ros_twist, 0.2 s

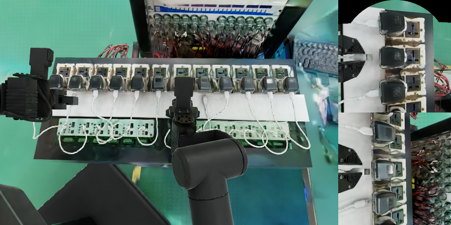R 456 29 60, 48 47 -74, 70 -71 0, 14. L 196 283 51, 26 26 -93, 71 -70 0, 14. Camera 229 -148 724, 24 26 -94, 73 -68 0

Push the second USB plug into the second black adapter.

right_twist: {linear: {x: 0.003, y: 0.004, z: -0.001}, angular: {x: 0.00, y: 0.00, z: 0.00}}
right_gripper: {position: 0.000}
left_twist: {linear: {x: 0.005, y: 0.002, z: 0.002}, angular: {x: 0.00, y: 0.00, z: 0.00}}
left_gripper: {position: 0.000}
